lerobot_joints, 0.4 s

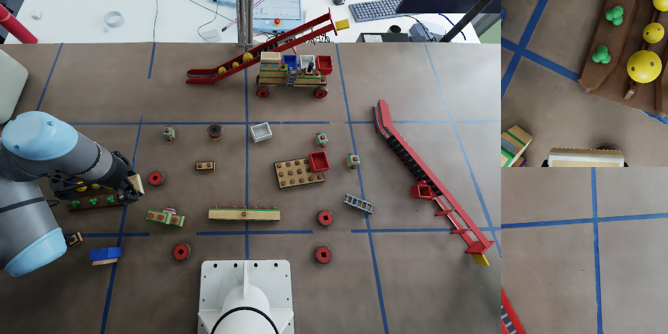R joints 91 -98 97 -89 139 2, 435 -814 213, 0 10 -100, -4 -99 -10, 88. L joints -32 -98 -116 -98 -112 -180, 340 322 94, -2 1 -100, 93 37 -1, 63. Camera 184 -5 699, 32 -2 -95, -3 -100 1
{"right_j1.pos": 91.0, "right_j2.pos": -97.6, "right_j3.pos": 97.1, "right_j4.pos": -88.8, "right_j5.pos": 139.2, "right_j6.pos": 2.1, "right_grip.pos": 100, "left_j1.pos": -31.9, "left_j2.pos": -97.5, "left_j3.pos": -115.7, "left_j4.pos": -98.4, "left_j5.pos": -111.9, "left_j6.pos": -179.6, "left_grip.pos": 72}

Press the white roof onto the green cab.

{"right_j1.pos": 91.0, "right_j2.pos": -97.6, "right_j3.pos": 97.1, "right_j4.pos": -88.8, "right_j5.pos": 139.2, "right_j6.pos": 2.1, "right_grip.pos": 100, "left_j1.pos": -24.7, "left_j2.pos": -97.2, "left_j3.pos": -121.4, "left_j4.pos": -94.6, "left_j5.pos": -107.2, "left_j6.pos": -226.4, "left_grip.pos": 26}
